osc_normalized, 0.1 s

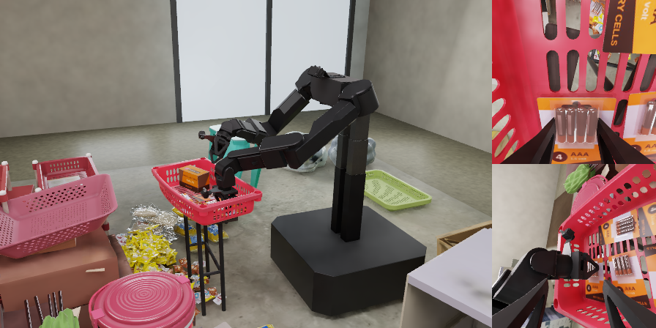R 548 -15 181, 49 74 -45, 14 -58 -80, 59. L 553 135 11, -1 -1 -100, 23 -97 1, 42. Camera 1013 1695 797, -31 -89 -34, -94 33 0

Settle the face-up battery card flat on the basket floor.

[0.000, 0.000, 0.000, 0.000, 0.000, 0.000, -0.20, -0.002, -0.002, 0.000, 0.000, 0.000, 0.000, 0.38]
